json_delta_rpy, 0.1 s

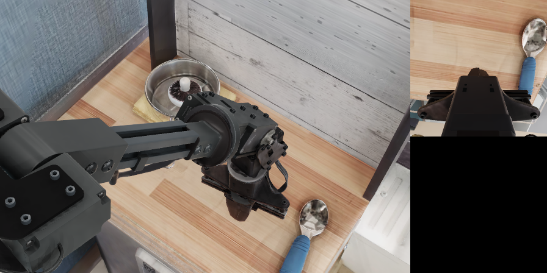R 280 -39 44, 0 0 -100, 16 -99 0, 0. Camera 28 -174 620, 44 33 -83, 59 -80 0

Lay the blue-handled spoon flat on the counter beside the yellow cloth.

{"arm": {"position": {"x": 0.8, "y": -6.2, "z": 2.3}, "rotation": {"roll": 0.0, "pitch": -0.2, "yaw": 0.4}, "grip": 0.71}}
